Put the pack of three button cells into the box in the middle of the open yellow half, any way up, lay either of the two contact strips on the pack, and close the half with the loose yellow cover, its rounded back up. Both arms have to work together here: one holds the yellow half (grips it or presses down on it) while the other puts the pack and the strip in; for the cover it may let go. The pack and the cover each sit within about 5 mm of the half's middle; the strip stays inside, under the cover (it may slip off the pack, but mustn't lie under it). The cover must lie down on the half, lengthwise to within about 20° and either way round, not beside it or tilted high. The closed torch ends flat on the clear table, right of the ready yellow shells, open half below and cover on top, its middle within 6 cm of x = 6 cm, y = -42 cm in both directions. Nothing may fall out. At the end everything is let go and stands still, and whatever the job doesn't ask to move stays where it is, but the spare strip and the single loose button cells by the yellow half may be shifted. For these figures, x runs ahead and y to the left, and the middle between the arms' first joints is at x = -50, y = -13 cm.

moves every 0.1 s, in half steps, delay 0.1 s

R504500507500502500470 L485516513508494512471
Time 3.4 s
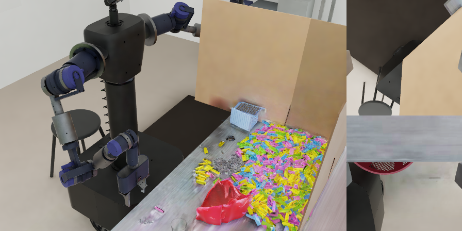C535 R463808544500600500443500418090e410793570 L579744771494600497520498402090e594738820

R509496511499504498470 L473530525516488520471
R522494526501506497487 L457544536526482531486e469488576
R533494538501508497500 L444552542530478538500e461480593
R543494550499510496500 L432558550538470542500
R549492559498510494500e531502532 L424560549542468544500
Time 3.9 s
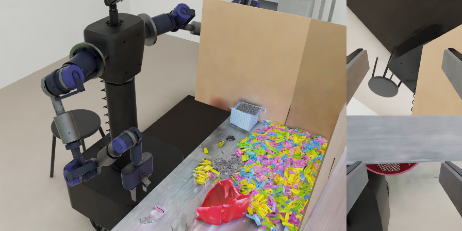C535 R469809552501600500438501421061e415793576 L566756781464592516534529411061e587738834

R551492562498510494500e532500534 L410560546544466548500
R552492559499510496500 L401558542548464550500e455498562
R553492561499512496500 L393554541552464549500e456494556
R550492560498512494500 L388552541556464547500
R550492560498510494500 L384548532556464544500
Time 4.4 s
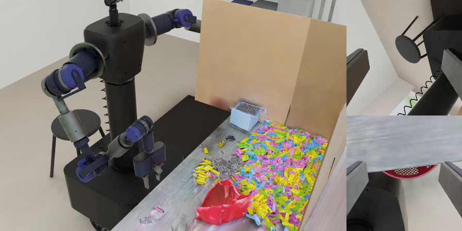C535 R481807566506600498432503427061e423794586 L543769791426560530536573443061e577739847

R551492562499510496500 L381544527558462543500
R551490562499510496500 L380542515557460539500
R551492562497512495500 L378542505558458533500
R553492561497512495500 L383540484555458528500
R551492562499510496500 L388540469553458525500
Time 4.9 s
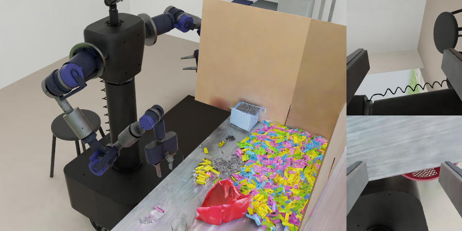C535 R496806584510599495424505435061e432792600 L509781793402513513514599506061e563740859

R550492560499510496500 L398542445552454520500
R550492560498512494500 L408542427553452518500
R553490561498512494500 L423542410553452518500
R551490562498510497500e526484528 L431544397553452518500
R551492562498510497500e526484521 L444544384551452519500
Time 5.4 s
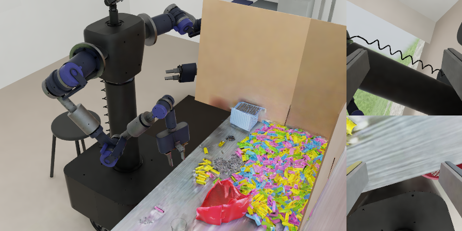C535 R510805600513599493419507442061e439788613 L487792772404500471484583553061e549745865

R552492559497510495500 L454542377552452520500
R550490560498510494500 L466540371552452523500
R550490560498510494500 L472538369548454525500
R552492559497510495500e529478514 L485536366546454529500e430556489
R551492562498512497500e532476505 L493534365544454530500e433558482
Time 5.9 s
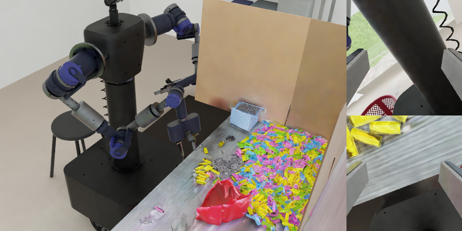C535 R522803615517598490414509449061e444784621 L479802741423503436445548568061e535755866

R552490559498510497500 L503528365541456533500
R552490556497510495500 L513524366538456532500
R545490552497510495500 L526518367533456531500
R538492546498508497500e531474496 L536514370527458530500
R527494530499506498500e528482474 L551508374521458524500
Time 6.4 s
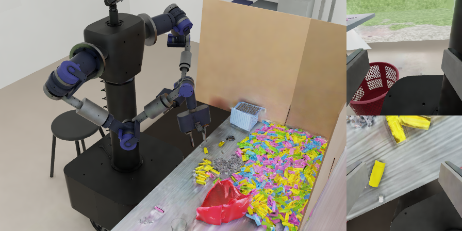C535 R534802631519597486411511457061e451778626 L483810707453512413412502548061e522770858

R517494510 L560502378516458520500
R508494502 L573498383511458517500
R503496501 L586496387508458512500
Re509498467 L597492397506456506500
R501498497e512498461 L603490402504456502500
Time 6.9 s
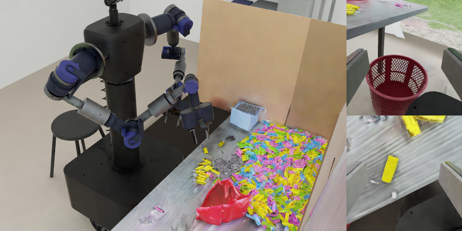C535 R537802635519597486410512458061e455775623 L504811674491520402402482505061e509787838

R501496490 L608490413503454498500
L612488423503452493500
L610490438506450491500
Re510496464 L610492448509448492500
Re512496463 L600498466510448493500
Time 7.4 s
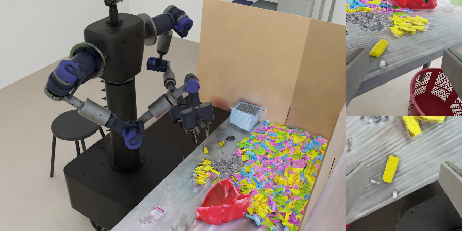C535 R537802634519597485410511458061e456775619 L530810657531524408407487465061e487795816

L594502478510448493500e398488383
L582504493508450494500e437488403
L574500503508454490500
L562500514506458491500
Re508496473 L553494518502462492500e541518458
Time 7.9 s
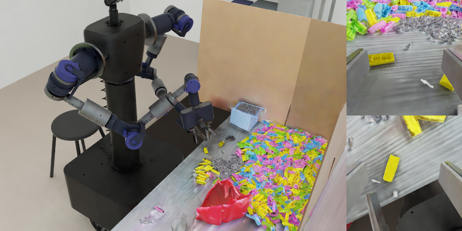C535 R537801634519597485410512458061e457774616 L552813655569528434431496427061e467794790

Re508494473 L538492518500470493500e546518472
L530492516500476493500
L516494509499486496500
L506494501e515504497
L502494499e514506503
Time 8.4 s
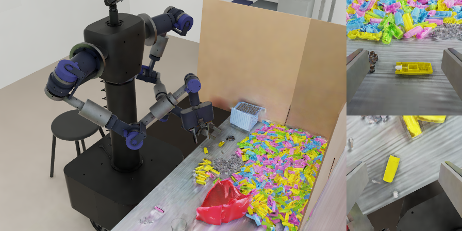C535 R537801634519597485410512458061e458774613 L560812659583525450449500414061e473796783

L502494499
L502496499
L502496499
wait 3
L508508490500502500500
L517516482
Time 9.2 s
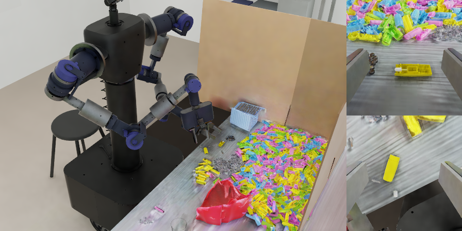C535 R537801634519597485410512458061e458774612 L560812658583525450449500414061e476797783

L527524472500504500500e569520488
L533528466e588522487
L528522477
L514516486
L506508494500502500481e533506502
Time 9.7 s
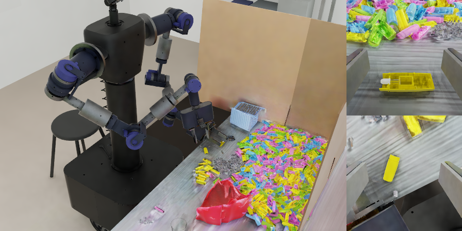C535 R537801634519597485410512458061e458774612 L566818652582525449447499415061e488800779

L502502499500502500481e528504505
L501500502500500500492
hold
hold
hold
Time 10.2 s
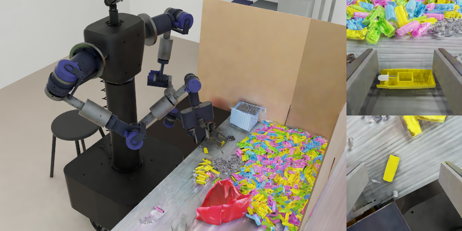C535 R537801634519597485410512458061e458774613 L567819652582525448446500416046e493801782

L500500500500500500506
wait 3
L498490501
L498478504500502500500
R499508510500500500467 L483482521500512500500e532506551
R501514519500500500467 L470492537500520500500e542506585
R500530543498500501484 L464502553502526499500
R499544563e495502525 L458504559500528500500
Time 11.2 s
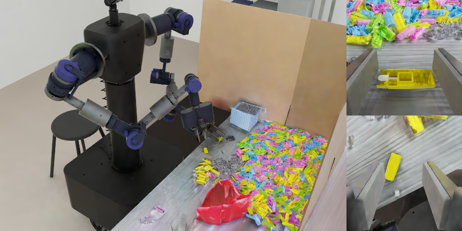C535 R538804637519597484410511459030e458774615 L562815658575524438436499423046e497801792

R497552564497500502500e497500524 L470512544500520500500
R500554553493500504500 L480520528502512499500
R500542532493498504500 L491520511
R499528513493498504500 L498518504
R499526503493500504500 L500510500
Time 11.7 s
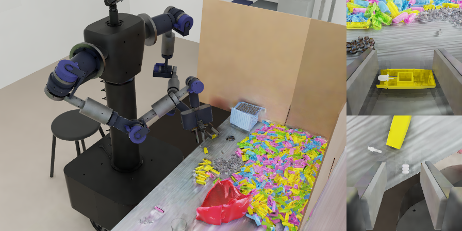C535 R537816649516597481410507458029e457774621 L557818665568525431428500430046e500800807

R500528500492500506500e509492496
R500516500e509492492
hold
hold
hold
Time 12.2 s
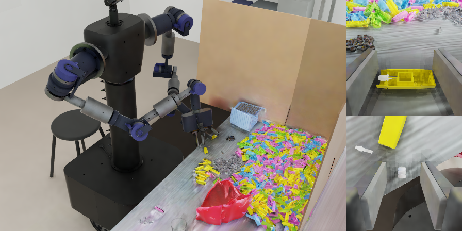C535 R537820649513596476409502458029e459772621 L557819665568524431428500430046e500800807

hold
R501508502497502502488
R503518501493502504488
R501512502495500503485
R500502500497500499489
hold
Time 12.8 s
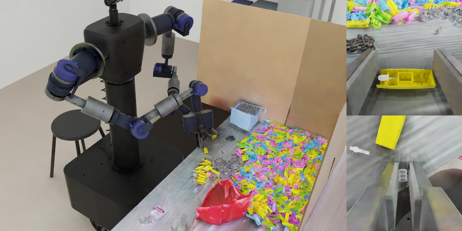C535 R537823648511596473409499459008e459771622 L557819665568524431428500430046e500800807

hold
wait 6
R500488500
R500474500
R502452503501494502500
R505438504501488502500
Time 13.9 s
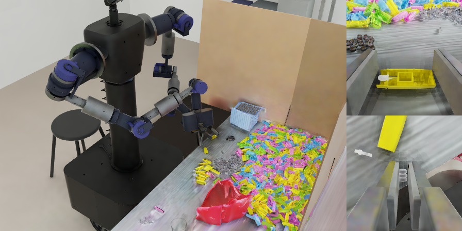C535 R537819648511596473409499458007e460771622 L557819665568524431428500430046e500800808

R512456511502464499500
R519480518502440499500
R523494520502428499500
R526498524502420499500
R526500524503418501500
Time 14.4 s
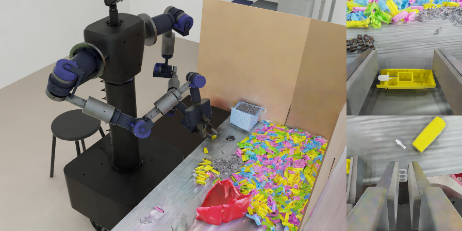C535 R542810653522596483439500420007e463769616 L557819665568524431428500430046e500800808

R524500522501418502500
R527498523503418501500
R526498524503418501500
R526498524501418502500e510488486
R526500524501418502500e513482498
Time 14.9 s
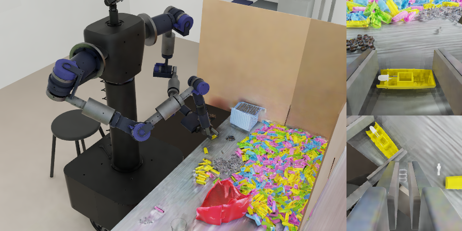C535 R548811660526596505515501401007e465767606 L557819665568524431428500430046e500800808

R521500524501426502500
R519498521501432502500
R514496514501452502500
R511496509501472502500e508488519
R508506509498486501500e503496529
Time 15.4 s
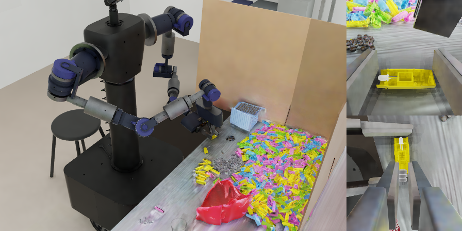C535 R553810664517597519567502426007e469761605 L557819665568524431428500430046e500800808

R507514510497498502500
R504510507
R501502504
hold
hold
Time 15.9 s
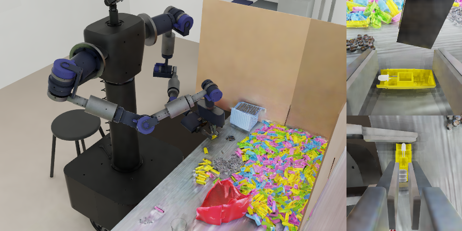C535 R554812666515597518570503428007e470760610 L557819665568524431428500430046e500800808

hold
R506504506498500501500
R512504511
R508514509495500503500
R502524503492500506500
R498528501492500506500
R498528501492500506500e500494532
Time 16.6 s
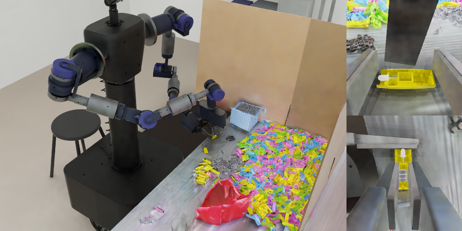C535 R555816667512598514569502428008e472757614 L557819665568524431428500430046e500800808

R498516501e498498526
R498502504
hold
hold
hold
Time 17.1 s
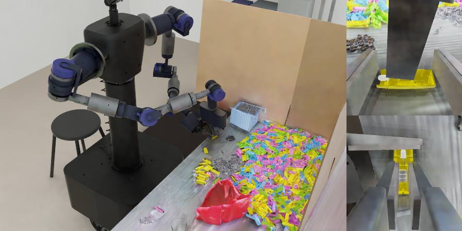C535 R555819668511599511569500428008e472756618 L557819665568524431428500430046e500800808

R499508498
R499514498497500502500
R500510500
R504504502
R503504505
R503504505498500501500
Re499494517
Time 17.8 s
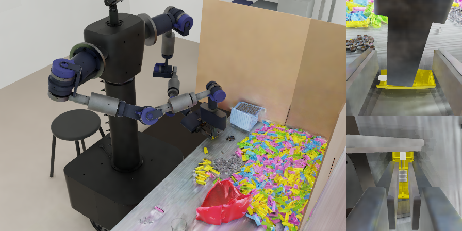C535 R556821668509599509569500428007e472755620 L557819665568524431428500430046e500800808

hold
hold
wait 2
R498500504
R496500505498500501500
hold
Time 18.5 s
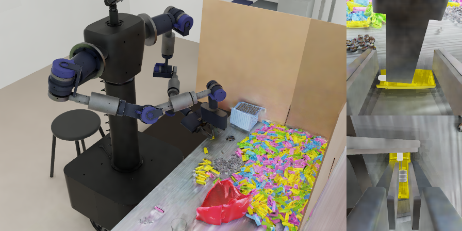C535 R556820668509599508569499428008e472754621 L557819665568524431429500430046e500800807

hold
hold
hold
R500500500500500500507
R500500500500500500507
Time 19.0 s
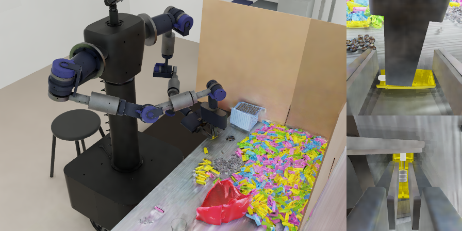C535 R556820668509599508570499428011e472754622 L557819665568524431428500430046e500800807

R500500500
hold
hold
hold
R498492497
R497484495
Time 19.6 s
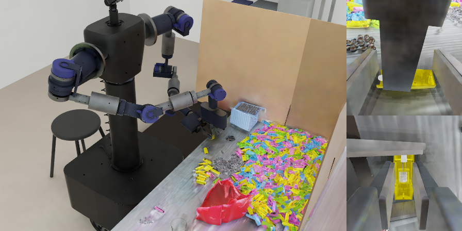C535 R556820668509599508570499428014e472754622 L557819665568524431428500430046e500800807

R497464495
R497448495
R496462493500504500511
R499476491502508499511
R495492472506528498500
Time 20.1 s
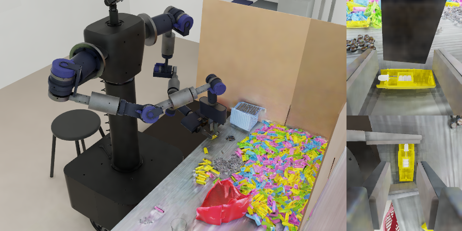C535 R554812668509599508568499427024e472754620 L557819665568524431428500430046e500800807

R491502451511544498500e472550473
R485510435513554498500e459566465
R483510432515562497500
R486514437509552496500
R489518447505542497500
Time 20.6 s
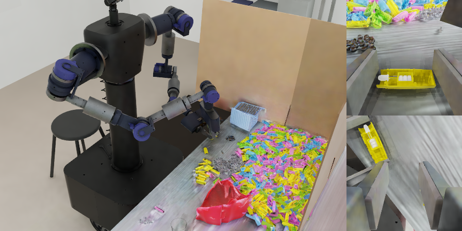C535 R552812652518598512526507404025e465766612 L557819665568524431428500430046e500800807

R493524471498524501500
R497532488493508504500
R501530497492502506500
R500528500491502504500
R500516500
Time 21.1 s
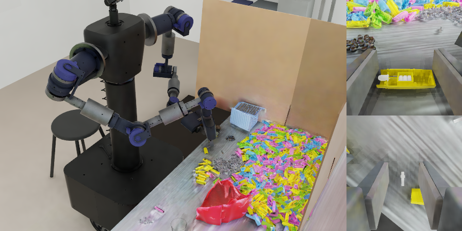C535 R550820648516599505514503401025e462770611 L557819665568524431428500430046e500800807

R500504500
hold
hold
R500504500500500500487
R498510501498500501487
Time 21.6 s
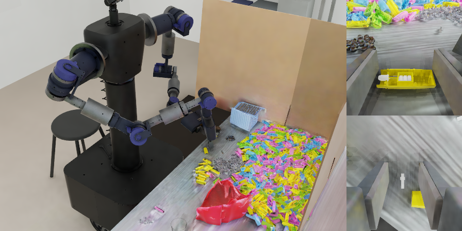C535 R550821648516599505514502401017e462770612 L557819665568524431428500430046e500800807

R496510501497500502495
R496508501
R490504499
R484502498
R489506498499500503500
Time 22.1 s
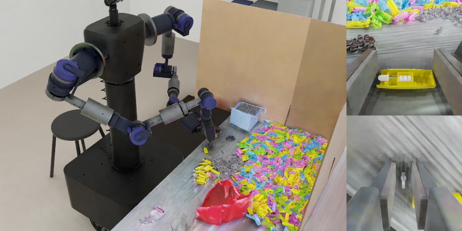C535 R549822649515599503514501401013e462770612 L557819665568524431428500430046e500800807

R496512498498500504500
R500508500498500501493
R500502500498500501493
hold
hold
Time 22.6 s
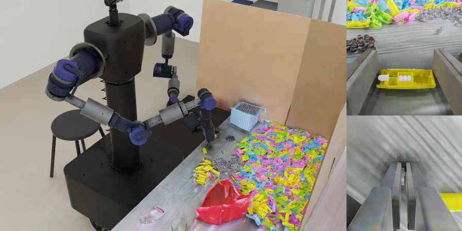C535 R548823648514599502514500401004e462770612 L557819665568524431428500430046e500800807

hold
hold
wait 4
R500484500500500500496
R500468500
R502444506501494497500
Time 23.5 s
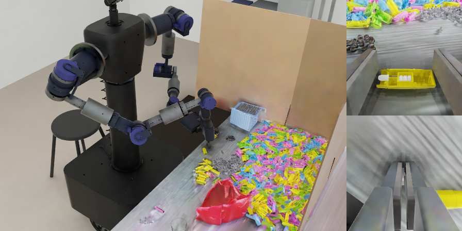C535 R547821648512599501514500401003e462769612 L557819665568524431428500430046e500800807

R505428511502488496500
R513450537504464492500
R517478558505444489507
R520490569508438490500
R520496569509436492500
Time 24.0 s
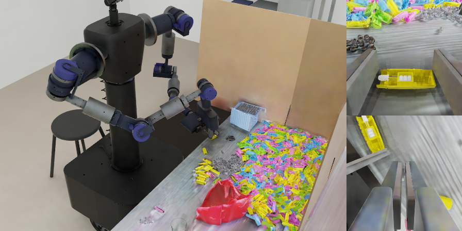C535 R550811657517598509544501410003e465766612 L557819665568524431428500430046e500800807

R515496550507454493500
R508496530507472496500
R507506517500486500500
R508514512
R506508508
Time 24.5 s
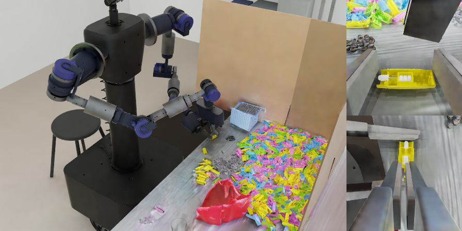C535 R553811666516597519570503428003e467763614 L557819665568524431428500430046e500800807

hold
hold
hold
R505504504499502503500
R511508509497502502500
R507516507493502504500
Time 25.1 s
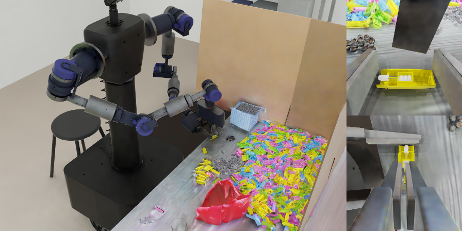C535 R555813668515597517569502428003e468761616 L557819665568524431428500430046e500800807

R502524503492500506500
R500526500492500506500
R500526500493500504500
R500516500
R501504502
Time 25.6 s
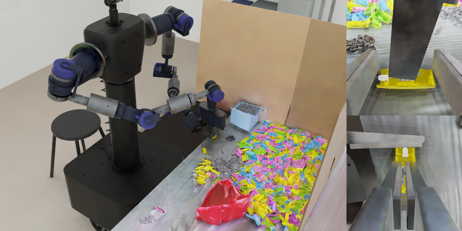C535 R555819668511599512568501427003e470758620 L557819665568524431428500430046e500800807

hold
hold
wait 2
R499506498498498501500
R502512496497498502500
R503508498497500502514
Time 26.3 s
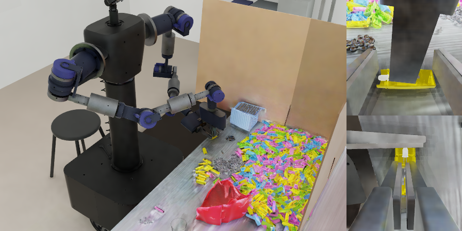C535 R555820668510599511569501428003e470757620 L557819665568524431428500430046e500800807

R500500500498500501513
R500498500500500500505
hold
hold
hold
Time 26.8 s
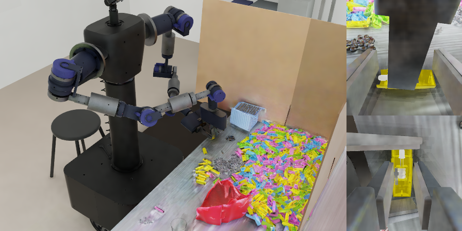C535 R556820667510599510569500428016e471756621 L557819665568524431428500430046e500800807

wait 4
R500494500
R500486500
R499466498
R499450498
R498460494500494500516
R496474491499490498516
R486490468501470494500
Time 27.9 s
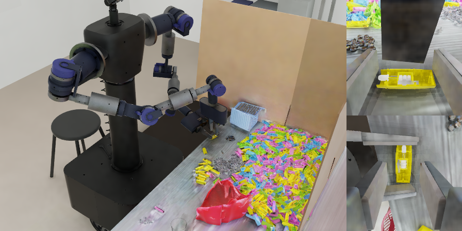C535 R555812667510599509571500430030e472755619 L557819665568524430428500430046e500800807

R477500451503450493500
R469510432501440494500e473548439
R469508429502436492500e472544437
R466508429504436492500
R465506427506434494500
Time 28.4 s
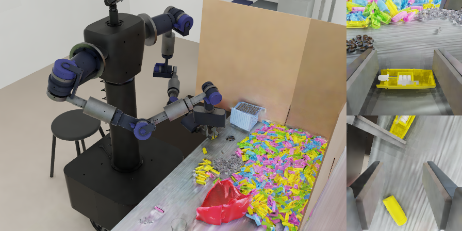C535 R549811653510598517596495474032e468763606 L557819665567524430428500430046e501800807

R471510435505442497500
R477512443503452498500
R485522467498472501500e491508494
R493532486492490506500e498506523
R497532499493498507500
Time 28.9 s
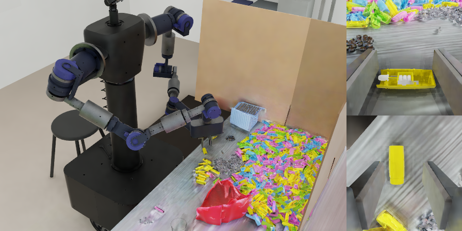C535 R543815639503598521599493516032e464766594 L557819665567524430428500430046e501800807

R500528500492500506500
R500516500
R498504501
hold
hold
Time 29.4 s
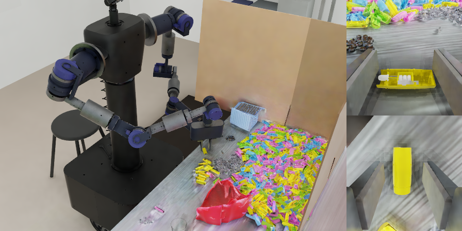C535 R542820640499599517599498517032e464766597 L557819665567524430428500430046e500800807

R501506502498500501500 L500500500500500500515
R501512502495502503500 L500500500500500500515
R498514501 L493494507500500500505
R498510501497500502500 L484492516
R500506500498500501481 L466488532
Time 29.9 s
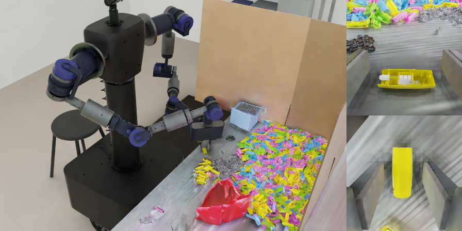C535 R542823640498599514599500516032e465766599 L555818666567525430428499430060e499799810

R500502500500500500481 L453484548
R500500500500500500492e496504515 L457488543
R500500500500500500494e497506517 L469492533
R499500503500500500494 L485496517
R498502501500500500494 L494500506e484496506
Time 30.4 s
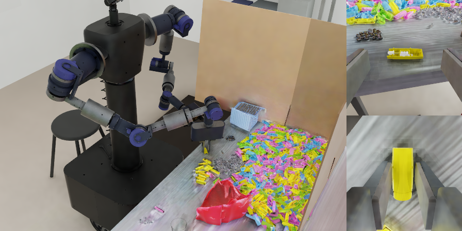C535 R542822640498599514599500516020e465766600 L546816676567525431428500430060e494796817

R500500500500500500504 Le488498501
hold
hold
hold
hold
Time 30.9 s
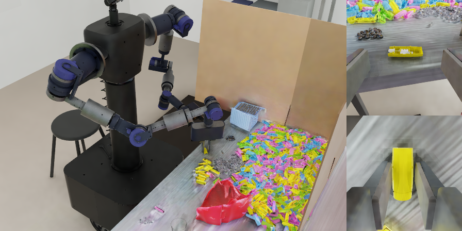C535 R542822639498599514599500516020e465766601 L546815675567525430428500430060e493796818

hold
R500486500
R500470500
R506466513501514502500
R512466525503528501500
R518478545503548501500
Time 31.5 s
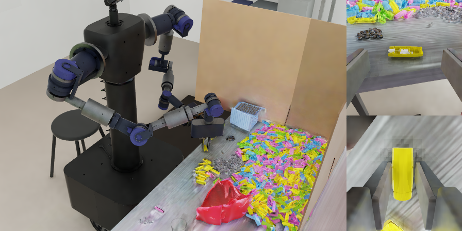C535 R543818641498599514600501509020e466765603 L546815675567525430428500430060e493796818

R526492560503564501500
R528498570504568499500
R527498569504570499500e493502565
R525498565503564498500e494500562
R522498562503560498500
